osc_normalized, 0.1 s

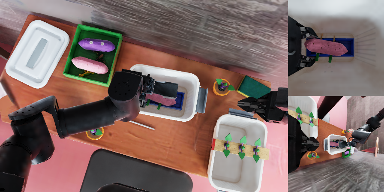R 396 -224 225, -2 74 -67, 100 4 1, 0. L 382 77 19, 2 -14 -99, -100 -8 -1, 64. Camera 203 27 1049, 17 5 -99, 27 -96 0

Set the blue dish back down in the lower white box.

[0.000, 0.000, 0.000, 0.000, 0.000, 0.000, 1.00, 0.001, 0.000, -0.009, 0.000, 0.000, 0.000, 0.57]
